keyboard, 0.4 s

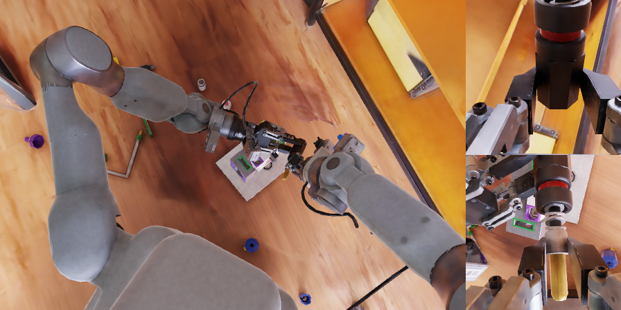R 143 969 177, -21 95 24, 75 31 -58, 18. L 173 1014 240, 96 13 -26, -24 86 -45, 31. Camera 1427, 0 98 21, 100 0 0

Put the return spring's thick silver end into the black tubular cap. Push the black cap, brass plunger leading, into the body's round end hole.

R> d3 f4 w6 l1 x18 L> x31
